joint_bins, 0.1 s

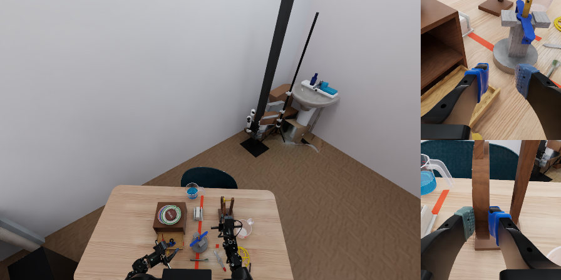R joints 11 25 -24 74 28 -12 11, 387 -149 138, 95 8 -29, 8 -100 -1, 16. L joints 6 -40 27 74 -12 -31 -32, 230 116 105, 59 -74 -30, -78 -63 3, 29. Camera -54 -70 1204, 71 1 -71, 2 -100 1

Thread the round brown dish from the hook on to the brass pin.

124 125 128 134 129 126 128 0 128 127 130 129 127 130 128 79
